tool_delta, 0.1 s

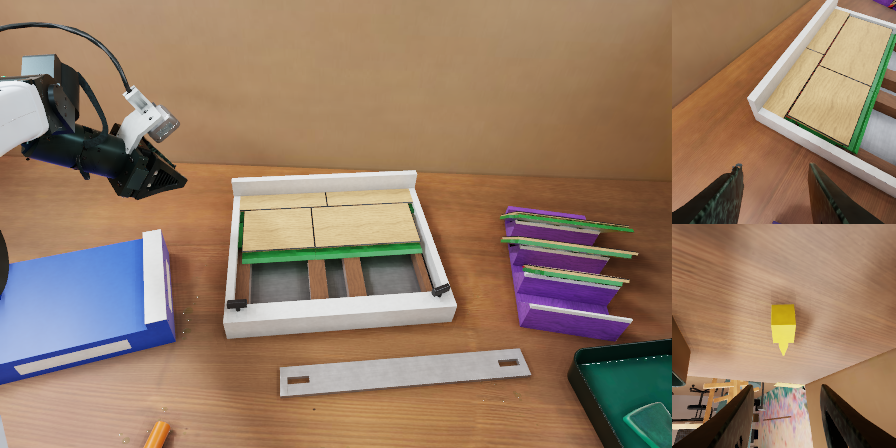R 618 507 239, 26 83 -49, 91 -3 42, 46. L -236 429 550, 61 65 45, 59 0 -80, 40. Camera 590, 2 69 72, 100 -3 0

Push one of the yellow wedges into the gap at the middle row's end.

R504497521504495499501 L500500500500500500499
